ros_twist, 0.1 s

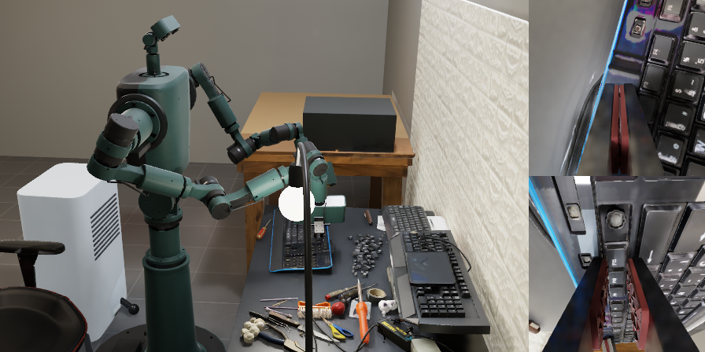R 506 -86 40, 1 43 -90, -100 -5 -4, 10. L 511 101 41, 32 -40 -86, -93 -31 -20, 0. Camera 514 -1776 839, -10 93 -34, 99 10 0

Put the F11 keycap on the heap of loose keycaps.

right_twist: {linear: {x: -0.004, y: 0.005, z: 0.025}, angular: {x: 0.00, y: 0.02, z: 0.05}}
right_gripper: {position: 0.000}
left_twist: {linear: {x: 0.000, y: 0.000, z: 0.000}, angular: {x: 0.00, y: 0.00, z: 0.00}}
left_gripper: {position: 0.000}
